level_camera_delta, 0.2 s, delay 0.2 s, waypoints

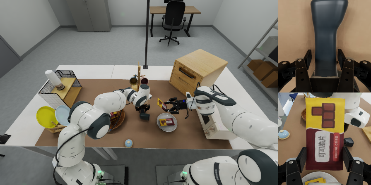R 201 755 496, -91 41 11, 13 0 99, 66. L 21 956 574, -4 100 -3, 100 4 5, 56. Camera 964, -1 76 65, 100 1 0

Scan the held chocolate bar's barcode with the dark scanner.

R500500500500500498460 L503498502503499498446
